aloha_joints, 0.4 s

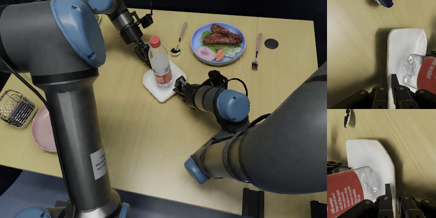R joints -38 -131 -121 31 89 90, 515 108 22, 48 59 -66, -41 -51 -76, 9. L joints -76 -137 -73 -102 63 63, 607 222 24, -48 -59 -66, -41 -51 75, 8. Camera 74 1 760, 43 17 -89, 20 -98 -9
[-1.326, -2.388, -1.278, -1.789, 1.101, 1.099, 0.09, -0.665, -2.279, -2.120, 0.545, 1.557, 1.567, 0.10]

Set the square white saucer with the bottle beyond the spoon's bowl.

[-1.326, -2.389, -1.283, -1.783, 1.101, 1.099, 0.24, -0.664, -2.280, -2.122, 0.549, 1.551, 1.573, 0.24]
